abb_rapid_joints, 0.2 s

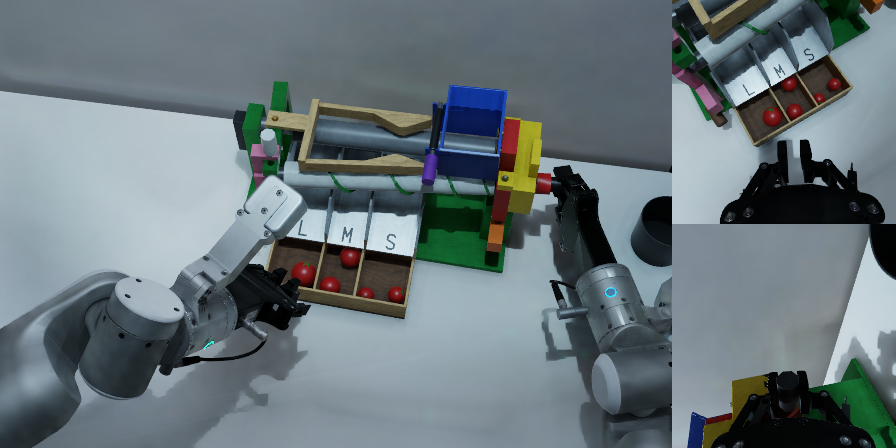R joints 33 10 -10 -59 105 14 -10, 715 -178 103, 93 31 -18, -17 -5 -98, 17. L joints -53 45 58 -104 -88 51 31, 534 108 127, 61 -34 -72, -49 -87 0, 12. Camera 103 -15 1043, 48 8 -87, 15 -99 0
T_ROB_R: MoveAbsJ [32.9,10.0,-9.8,-58.6,104.6,14.2,-9.7], vmax, fine, tool0;
T_ROB_R: g_MoveTo 16.9;
T_ROB_L: MoveAbsJ [-53.1,45.2,57.6,-104.0,-87.5,50.6,30.8], vmax, fine, tool0;
T_ROB_L: g_MoveTo 11.5;

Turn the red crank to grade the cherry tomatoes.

T_ROB_R: MoveAbsJ [32.9,10.0,-9.8,-58.6,104.7,14.5,-9.4], vmax, fine, tool0;
T_ROB_R: g_MoveTo 12.4;
T_ROB_L: g_MoveTo 11.4;
